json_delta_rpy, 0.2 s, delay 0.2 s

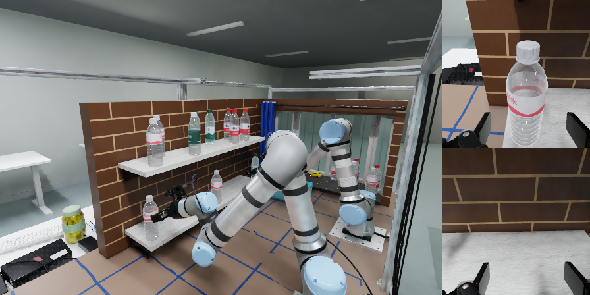R 671 -279 252, 90 -2 -43, -2 -100 0, 88. L 670 475 259, 90 6 -43, 6 -100 0, 88. Camera -125 1032 774, 61 -76 -22, -78 -62 0

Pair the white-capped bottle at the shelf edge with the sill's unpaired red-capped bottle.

{"right": {"position": {"x": -2.8, "y": 53.8, "z": 2.9}, "rotation": {"roll": 0.1, "pitch": -0.1, "yaw": 4.9}}}
